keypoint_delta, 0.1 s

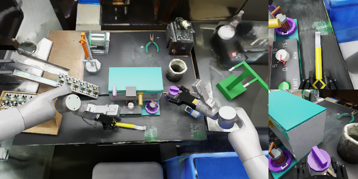R 214 801 350, -67 42 61, 67 0 74, 60. L -52 834 209, 68 73 -9, -13 0 -99, 30. Camera 865, 3 91 41, 100 -3 0

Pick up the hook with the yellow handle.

R500500500497500497503500503 L504506499501500504500500495
